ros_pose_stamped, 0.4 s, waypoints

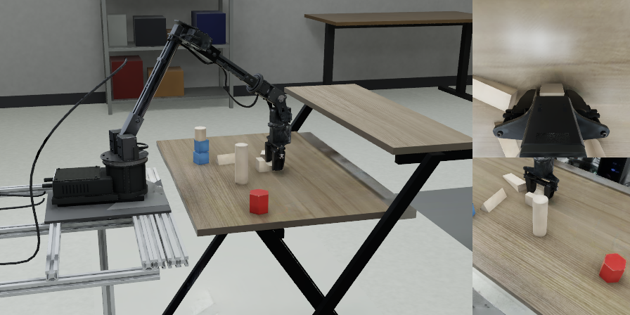R 358 115 17, -1 0 -100, 7 -100 0, 45. Camera -15 -1299 494, 18 93 -30, 98 -19 0
pose: {position: {x: 0.3581, y: 0.1152, z: 0.0166}, orientation: {x: 0.999, y: 0.037, z: -0.003, w: 0.000}}
gripper: {position: 0.0455}

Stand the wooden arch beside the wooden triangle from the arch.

pose: {position: {x: 0.3582, y: 0.1149, z: 0.0535}, orientation: {x: 0.999, y: 0.042, z: 0.002, w: -0.002}}
gripper: {position: 0.0462}
